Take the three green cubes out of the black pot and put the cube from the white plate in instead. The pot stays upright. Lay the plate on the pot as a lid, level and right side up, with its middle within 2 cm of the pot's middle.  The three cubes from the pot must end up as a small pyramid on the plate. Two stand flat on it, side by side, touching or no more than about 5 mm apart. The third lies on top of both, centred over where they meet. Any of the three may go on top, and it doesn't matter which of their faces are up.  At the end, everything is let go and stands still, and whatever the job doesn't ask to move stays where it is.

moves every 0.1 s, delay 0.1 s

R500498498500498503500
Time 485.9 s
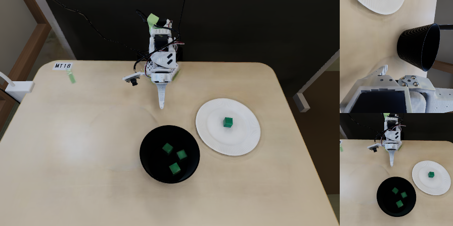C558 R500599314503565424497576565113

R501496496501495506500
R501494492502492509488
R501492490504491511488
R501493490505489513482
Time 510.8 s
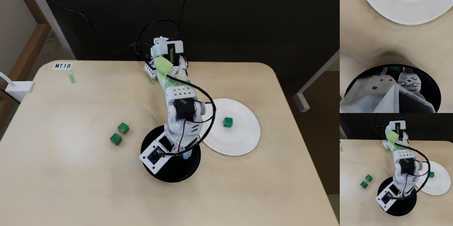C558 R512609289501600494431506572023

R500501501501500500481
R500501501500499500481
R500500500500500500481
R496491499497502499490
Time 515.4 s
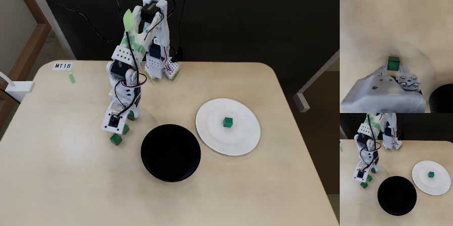C558 R480611316498600498403499523020

R499499500500501500512
R497496500
R498483499499501500500
R501470496497499501500
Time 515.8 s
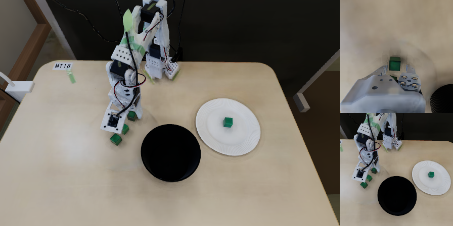C558 R480611317499600500403499524032

R509470491495491502500
R515476486494484502500
R521483486495481502500
R522485486495480502500
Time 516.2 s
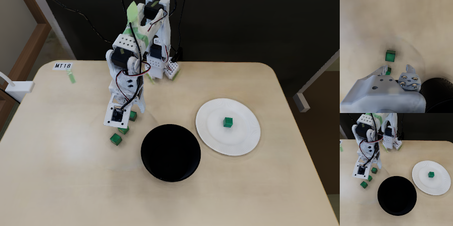C558 R483602314498600497401499512032

R523486489496480501500
R523486489495480501500
R524488491496480501500
R525489493497480501500
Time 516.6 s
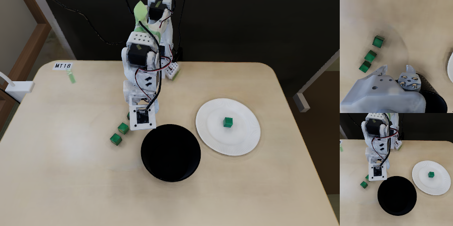C558 R492597310499600491401497485032

R526489494497480501500
R526489495496480500500
R527491495495480500500
R527494495494480500500
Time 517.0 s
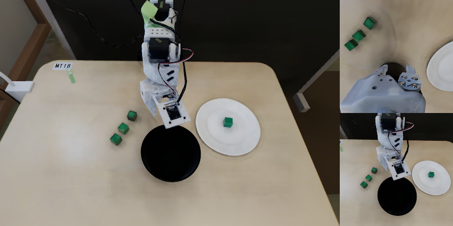C558 R501593307501599485409495459032

R527499499496480500500
R527502502498480500500
R528503502496480500500
R528503502494480499500
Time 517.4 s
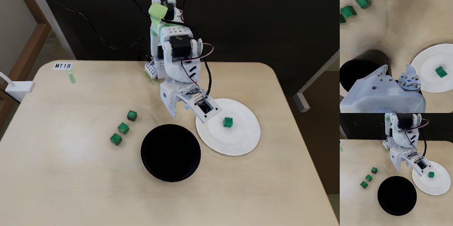C558 R512592307505598481423492436032

R528507505495480499500
R528510507496480500500
R528513509497480500500
R528515510497480500500
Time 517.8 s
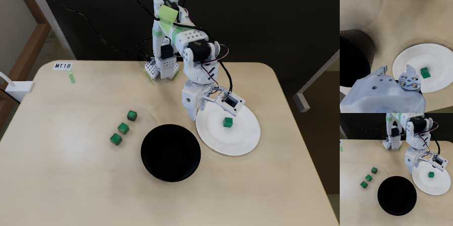C558 R523596309511597478443488419032

R527514512497480500500
R525513512497481500500
R516509509498488500500
R513507508498490500500
